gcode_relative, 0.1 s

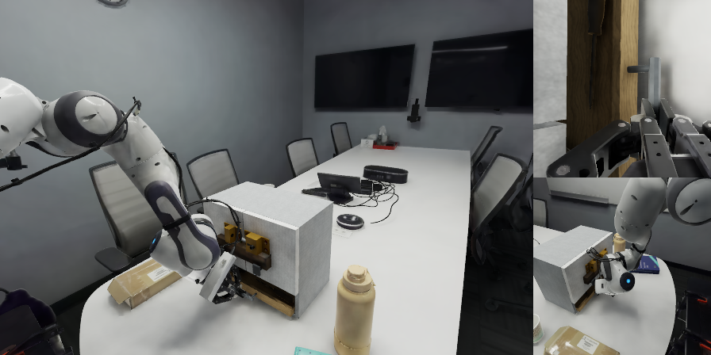R 619 -129 34, 53 -42 -74, -78 10 -62, 11. Camera 64 -586 664, 81 50 -30, 51 -86 -3

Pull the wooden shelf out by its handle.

G91 G1 X-9.2 Y1.1 Z0.1 A0.0 B0.4 C0.0 S0.4
